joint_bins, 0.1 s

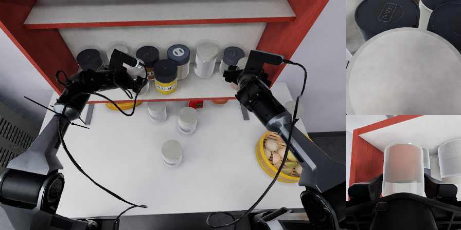R joints 20 88 -79 -47 46 68, 451 -254 294, 79 -25 -56, 33 94 4, 71. L joints -9 97 -89 -32 40 40, 468 125 279, 63 -45 -63, -58 -82 0, 79. Camera -5 1 803, 51 -1 -86, -3 -100 -1

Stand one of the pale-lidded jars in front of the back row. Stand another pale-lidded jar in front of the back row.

127 133 129 123 126 136 80 128 128 132 126 124 131 100
